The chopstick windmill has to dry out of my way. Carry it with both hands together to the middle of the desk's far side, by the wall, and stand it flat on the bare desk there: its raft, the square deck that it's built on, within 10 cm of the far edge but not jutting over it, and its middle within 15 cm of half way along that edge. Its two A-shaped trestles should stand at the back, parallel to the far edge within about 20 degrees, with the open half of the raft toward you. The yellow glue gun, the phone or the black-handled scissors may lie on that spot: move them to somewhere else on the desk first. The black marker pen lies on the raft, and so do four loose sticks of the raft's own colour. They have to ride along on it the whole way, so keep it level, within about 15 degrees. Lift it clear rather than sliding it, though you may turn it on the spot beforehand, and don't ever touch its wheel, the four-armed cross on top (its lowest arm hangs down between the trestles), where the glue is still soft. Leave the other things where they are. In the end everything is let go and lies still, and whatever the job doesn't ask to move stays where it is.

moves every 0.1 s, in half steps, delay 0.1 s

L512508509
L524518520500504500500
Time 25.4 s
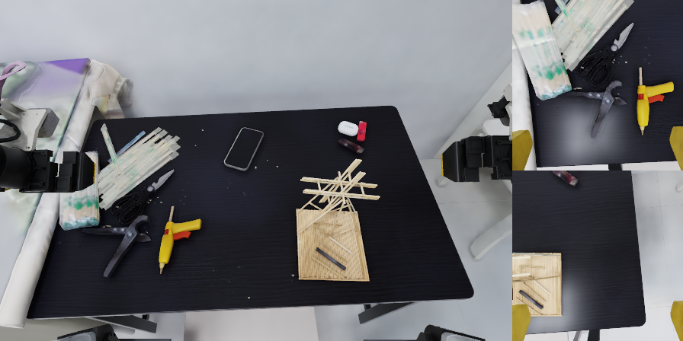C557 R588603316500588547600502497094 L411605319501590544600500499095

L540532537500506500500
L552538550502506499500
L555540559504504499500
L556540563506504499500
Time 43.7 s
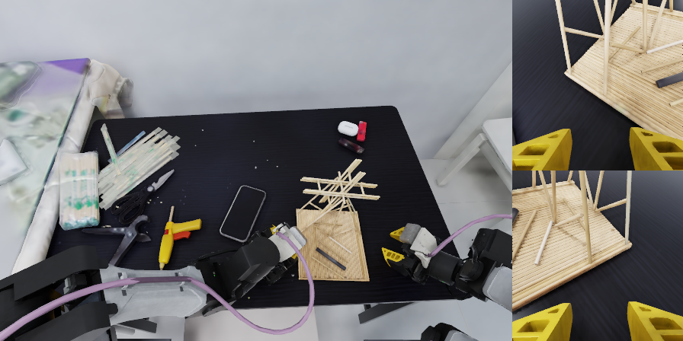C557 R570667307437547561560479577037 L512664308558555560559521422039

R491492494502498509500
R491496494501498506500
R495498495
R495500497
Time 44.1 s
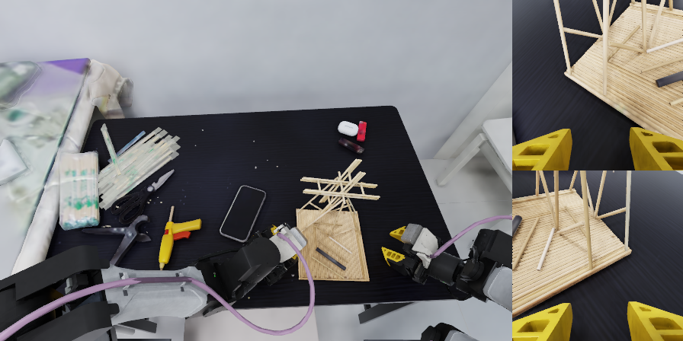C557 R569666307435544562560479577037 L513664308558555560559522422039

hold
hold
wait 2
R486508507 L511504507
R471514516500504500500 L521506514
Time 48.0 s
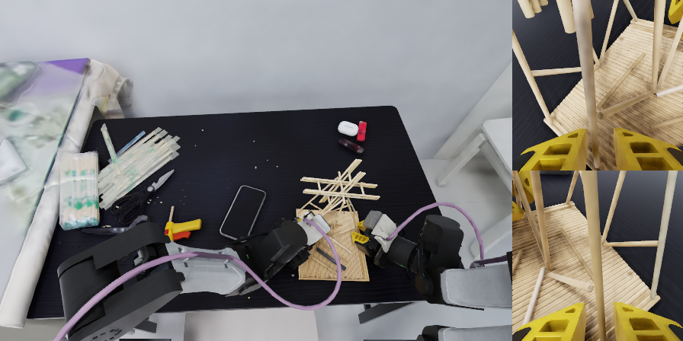C557 R554671317436545563562481576017 L527669317559555559558523422016

R500498502500500500493 L501498502500500500494
hold
L502502500
R498500500
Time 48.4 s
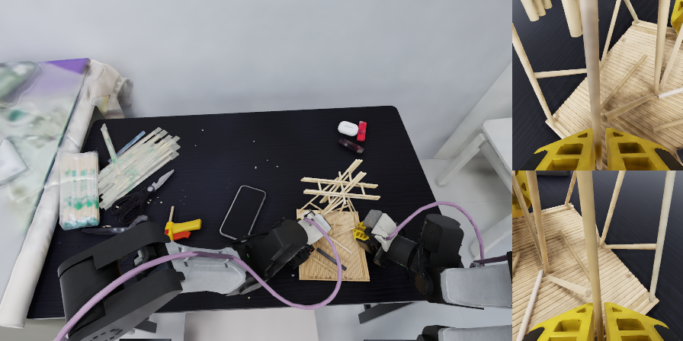C557 R554671317436544563562481576006 L527669318559554560558523422006

R498494500500500500495 L500496500500500502494
R500488498500500500495 L498490500500500502494
R500474498 L499476496
R499460498 L498462493
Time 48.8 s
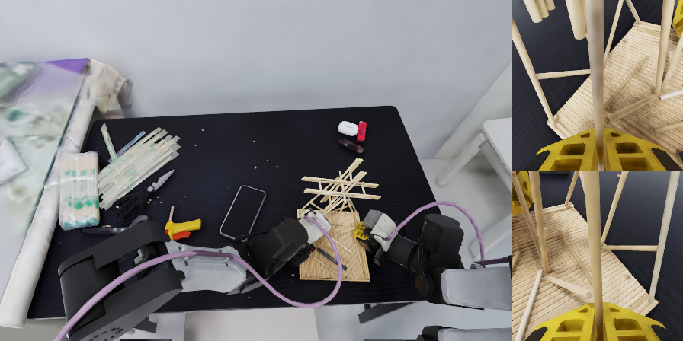C557 R554671317437545563561479576004 L527669318560554559558522422004

R496450499 L495452495
R494446499499498506498 L495448495
R494456499497498505498 L496456493
R494466499497498505498 L494464492
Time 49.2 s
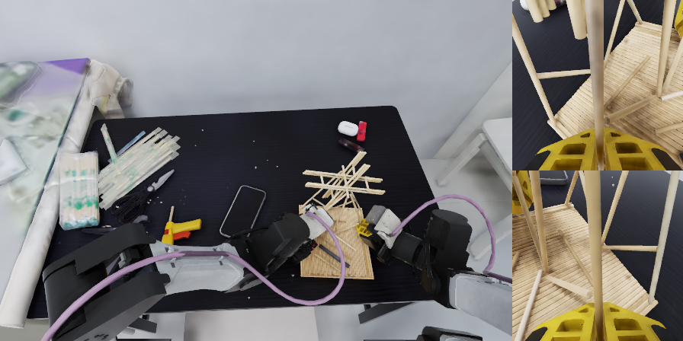C557 R555664317438546564562478575004 L528662318560554560558522422004

R494478499497496505498 L494478492
R494488499497496505498 L493488494
R494490499497496505498 L493490494
R494490499499498506498 L493490494
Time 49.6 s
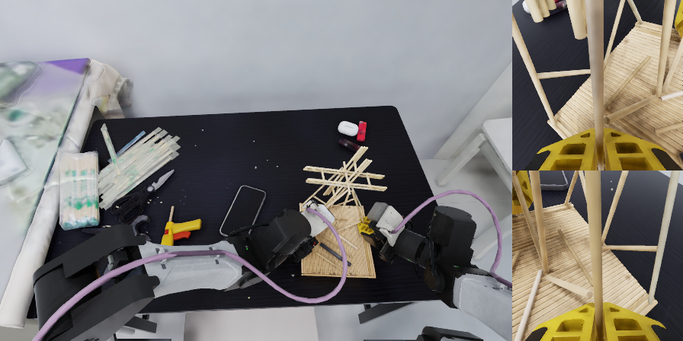C557 R555662317438546564562479576004 L528660318560554559558521422004

R494488501501498506498 L495488495
R494488501501498506498 L495488495
R494488501501498506498 L493488496
R496490501 L494490499
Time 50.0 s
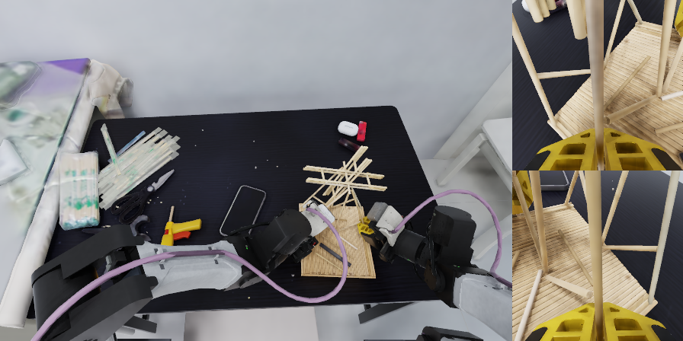C557 R554662317438546563562479576004 L527660318559555559558521422004

R498492501 L496494499
R498496500
hold
hold
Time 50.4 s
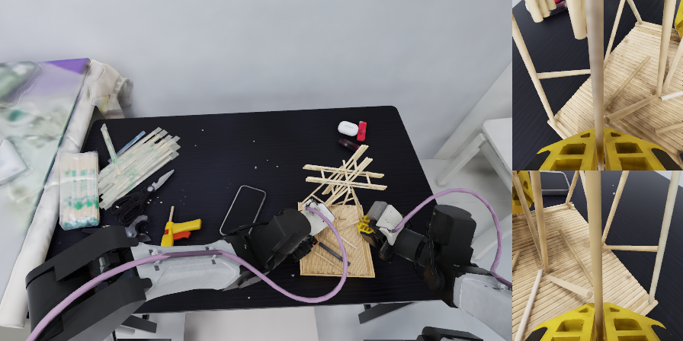C557 R554661317437545563561479576004 L527659318559555559558522422004

R492498508 L494502509
R485498517 L485502517
R469498542 L470502538
R460496562498500501498 L460502554
R451498574 L451506566498502500497
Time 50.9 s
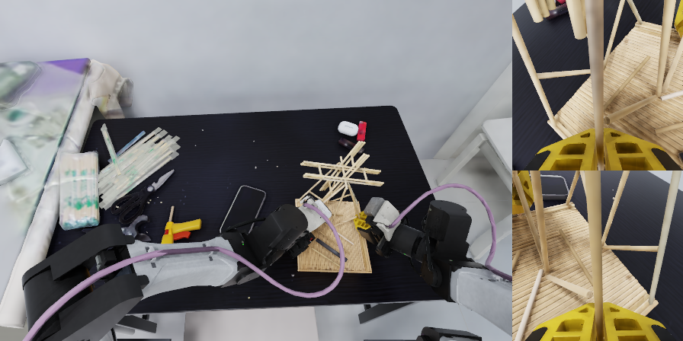C557 R551661321436545562560479577004 L524658322558555560559523423004

R450500576498502500498 L450506568
R454502569 L454508563
R454502569500502500498 L454506563500502498497
R454500571 L453506565
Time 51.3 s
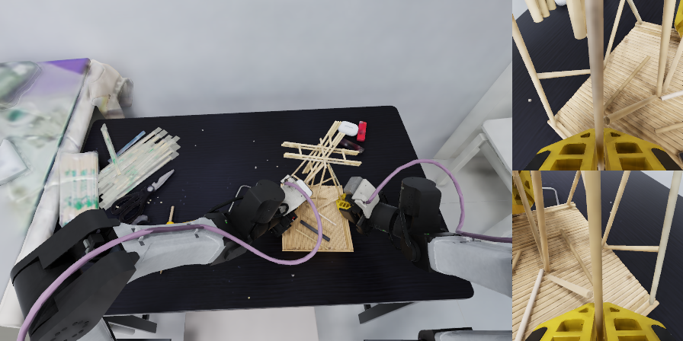C557 R543660333434546560558481579004 L516658333557556561560522423004

R455498573 L455504565
R457498576 L456504569
R460498579502506499498 L459504572501504496497
R462500577502506499498 L462506571
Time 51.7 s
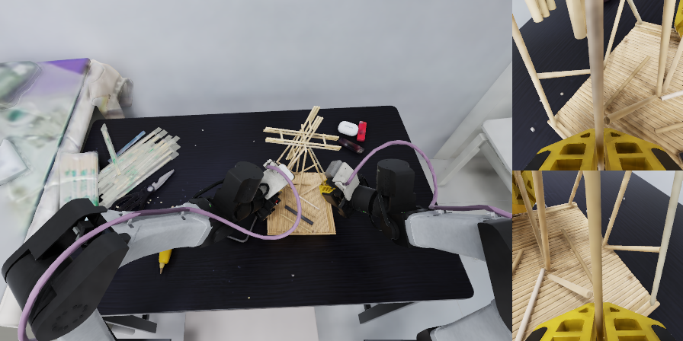C557 R534660343432545558556481581004 L507657343555555562562523425004

R462504577500506498498 L462510571499504498497
R461508575499506498498 L462514571497504497497
R461510573497506497498 L462516569495504497497
R463510575497508497498 L462518569495504495497
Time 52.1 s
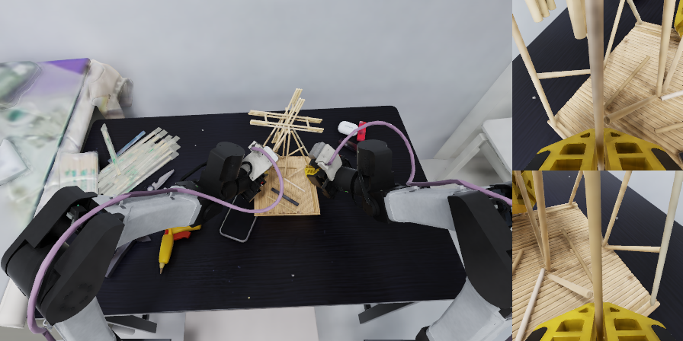C557 R526659356431544558555480581004 L499656355554554564563525426004

R461512573497508497498 L460520568493504494497
R464514571497508497498 L461520565493504494497
R461512573497508497498 L461518567493504494497
R461512575497506497498 L460518568493502494497
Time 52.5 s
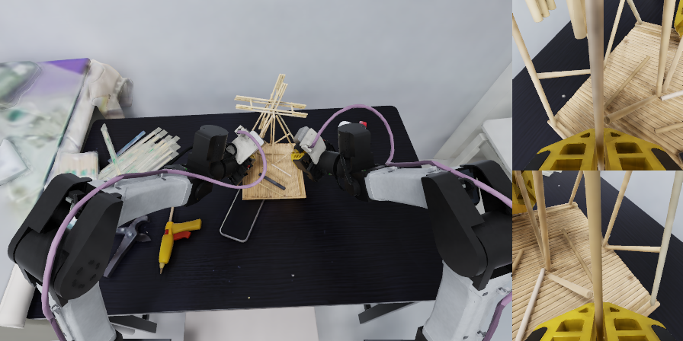C557 R518658367430544557554480582004 L491656366553555565563525427004

R461512575497508495498 L460518568493502494497
R461514575497508495498 L460520568493502494497
R459516574495508495498 L458522568493504494497
R461516573497508495498 L461522567493502494497
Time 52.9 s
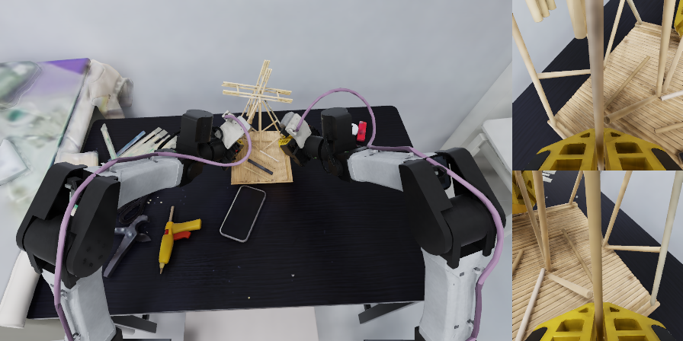C557 R510658379429543556553480583004 L484655378552555565564525428004

R459518574497508495498 L459524566494502492497
R459520572495508495498 L459526566494502492497
R466520562495508495498 L468526556494504492497
R475530551495508495498 L474536545492504492497
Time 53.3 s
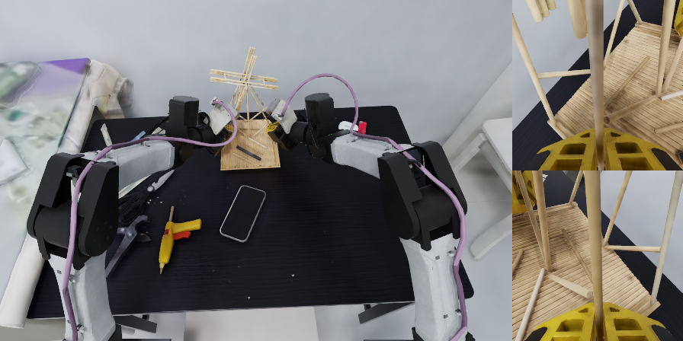C557 R502658391428543555552480583004 L476655389551555566565525429004

R481538543495508495498 L481542536492504492497
R490538533495508495498 L489542526494504492497
R497546520497510495498 L496550516494504492497
R503548511497510495498 L502552507496504493497
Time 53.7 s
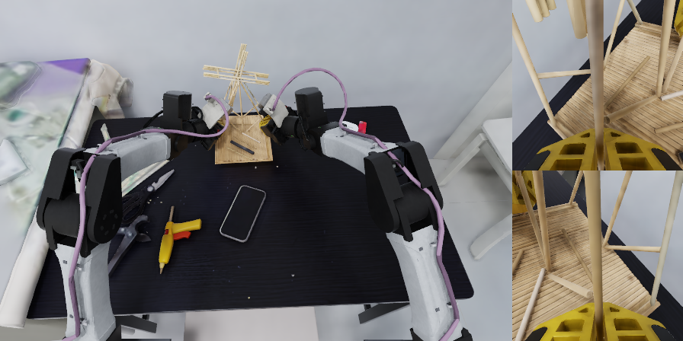C557 R498660396428544554551481584004 L472658394551555566566524429004

R503546511499510496498 L504550507498504493497
R505544514501510496498 L504550507498504493497
R505542514503510497498 L504546507499504494497
R505538514503510495498 L504542507499504494497
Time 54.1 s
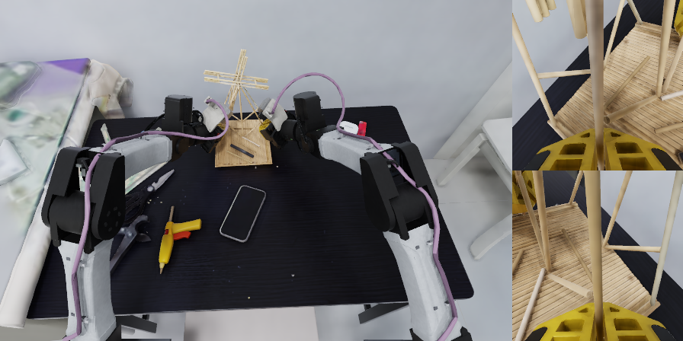C557 R498665396428545553551483584004 L471662394551557564566522428004

R507538512503510495498 L505542505502504492497
R507538512503510495498 L505542505500504492497
R505538512503508495498 L505542503500504492497
R506534510503508495498 L505538503500504492497
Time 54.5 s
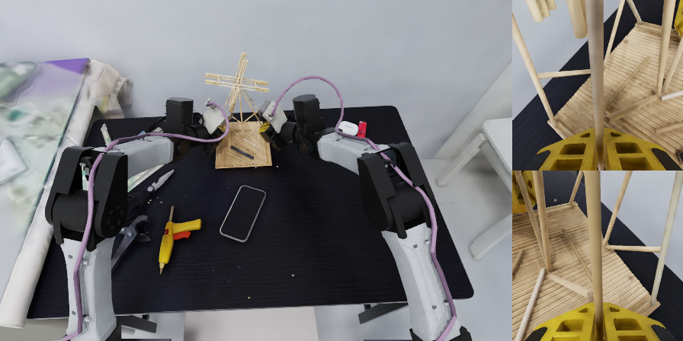C557 R498667396428545553551483584004 L471664395551557564565523428004

R506530510503508495498 L505534503500504492497
R506524510503508495498 L505528503500504492497
R506524510503508495498 L505528503502504492497
R506524510503508495498 L506528501500504492497
R508524510503508495498 L506528501500504492497
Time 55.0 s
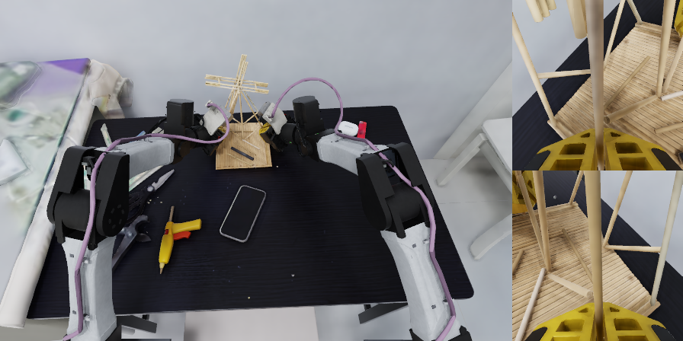C557 R498668396428545553551483584004 L471665395552557564565523428004

R506520508503508497498 L504524499499502494497
R507512506503508497498 L504516499
R507504506502506499498 L504504499
R507500506502506499498 L506500499
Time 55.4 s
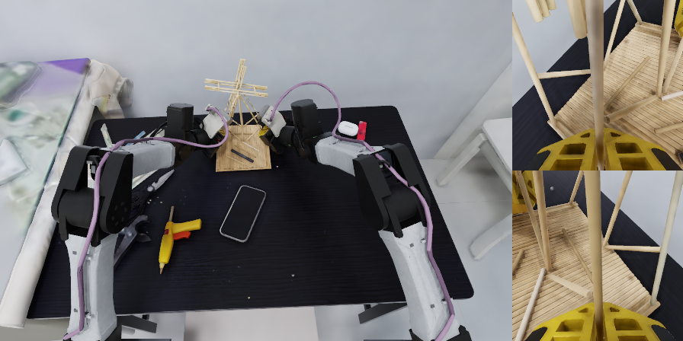C557 R498671397430546554552481583004 L471669395553555564565522427004

R503498503 L505500497
R503498503 L503498497
R503498503
R505498503
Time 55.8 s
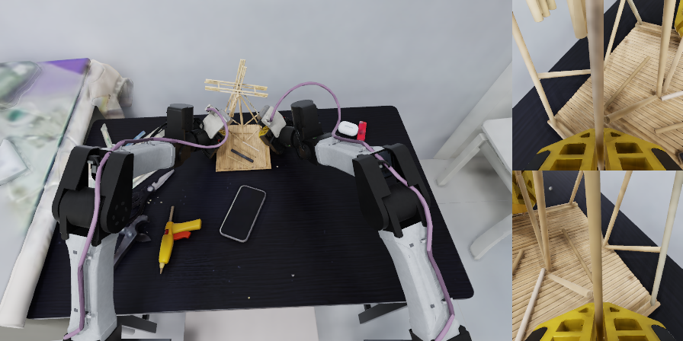C557 R498671397430546555552481583004 L471669396553555565565523427004

R503498503
R503498503
hold
hold
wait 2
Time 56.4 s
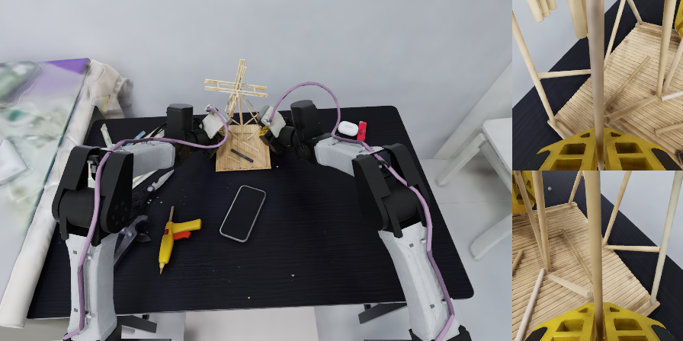C557 R498671397430546555553480583004 L471669396553555565565522427004

hold
hold
R500500498498500500530 L502498499498500500529
R500500498498500500530 L502498499498500500529
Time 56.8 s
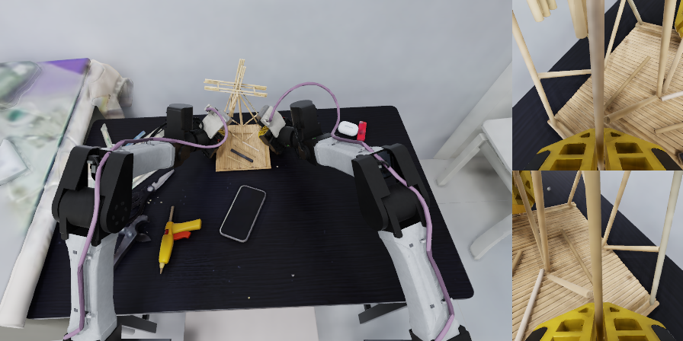C557 R498671397431546556554481582008 L471669395553555564566521428007

R499498496500496500521 L500498500500502502521
R494496490502490499500 L499496504
R492496490502490499500 L497494505505500505500
R492496490502490499500 L497492505507500504500
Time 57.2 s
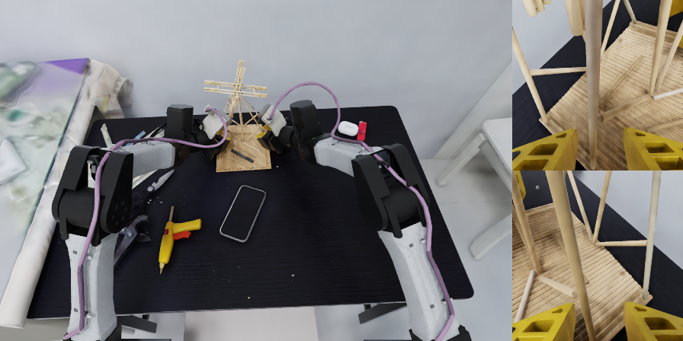C557 R499671398433546558557482580032 L471670394555556562566517427031

R494496490502490499500 L496490507507500504500
R496496491502492499500 L497490505507500504500
R498496493 L497490505505500503500
R501496496 L497490505
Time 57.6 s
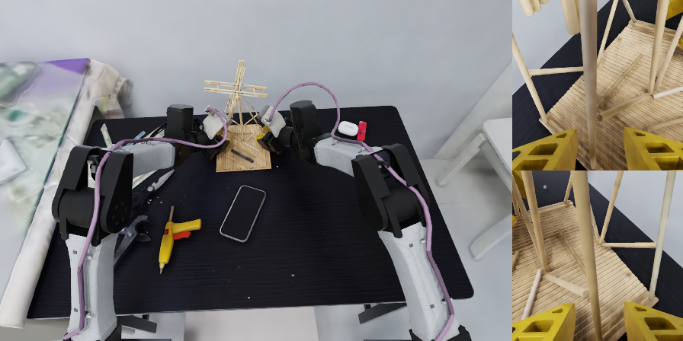C557 R498672397432546556554481582032 L471670394554556562565519426031

R510488494 L490484498
R516480492 L485478492
R534468480 L469464474
R550460473 L458452461
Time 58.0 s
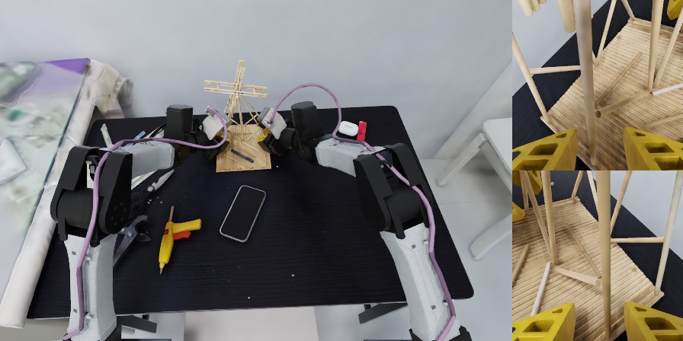C557 R499671395431547555553481583032 L471669393554556563565520426031

R559454469 L449442455
R553450476507502504500 L446442460
R544454482507500504500 L453454464
R526470488507500504500 L468476470
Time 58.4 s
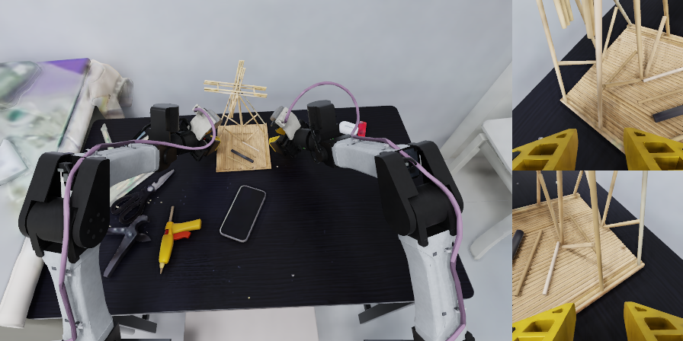C557 R508665389432548555554482582032 L464660387553555565565523428031

R527464482 L470474462495502497500
R537454474 L464464454492502498500
R531458481 L469468459492502498500
R520466495 L477476476495502497500
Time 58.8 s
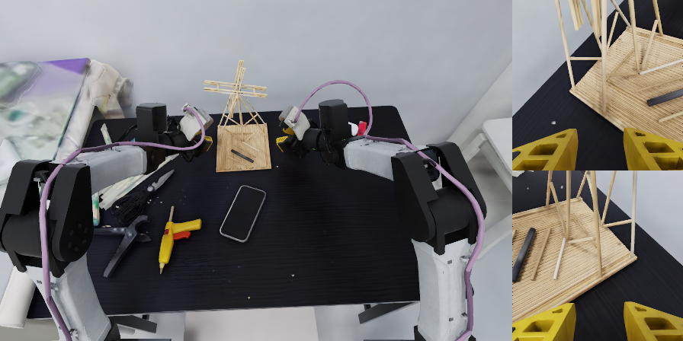C557 R513660385431547555554482582032 L460654383553554566566523428031

R505490503 L491500485495504497500
R498514500 L496522484490504498500
R498518500 L495522486488502497500
R498518500 L495522486490502498500
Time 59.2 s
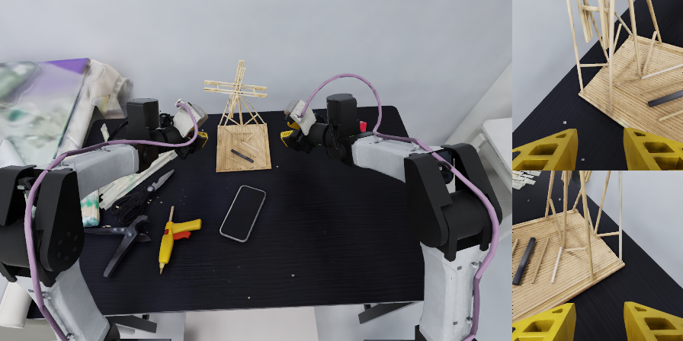C557 R515654385431544557554480582032 L459650382553553566565524428031

R498518500 L494518490490500498500
R500516500 L496514493494500499500
R500516500 L499506498
R500516500 L500504500
